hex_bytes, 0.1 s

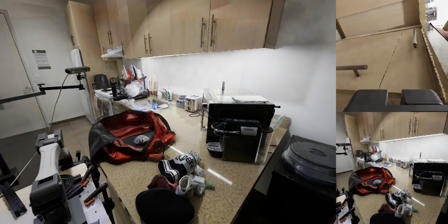R -509 656 742, 79 26 55, 31 -95 -1, 0. Camera 689, -1 35 94, 100 4 0

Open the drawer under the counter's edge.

807803829800800800FFF
